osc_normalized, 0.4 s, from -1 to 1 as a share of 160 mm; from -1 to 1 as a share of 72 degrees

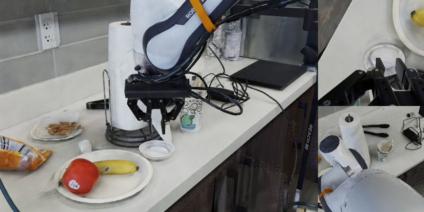R 443 -177 96, 3 -19 -98, 94 33 -3, 28. Camera 113 639 499, 35 -87 -36, -93 -37 0

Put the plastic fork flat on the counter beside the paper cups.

[0.003, -0.001, 0.003, 0.000, 0.000, 0.000, 0.37]
